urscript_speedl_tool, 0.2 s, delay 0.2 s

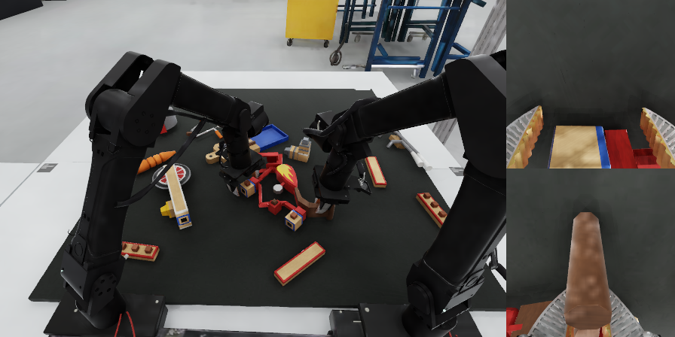R 157 512 447, -15 99 5, 0 5 -100, 14. L -28 539 557, 10 99 9, 70 -14 70, 66. Camera 566, -1 66 76, 100 1 0

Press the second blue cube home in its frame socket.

speedl(in_tool([0.000, 0.000, 0.000, 0.00, 0.00, 0.00]), a=5) # right
rq_move(255) # right
speedl(in_tool([-0.010, -0.002, -0.076, 0.01, 0.01, 0.00]), a=5) # left
rq_move(68) # left
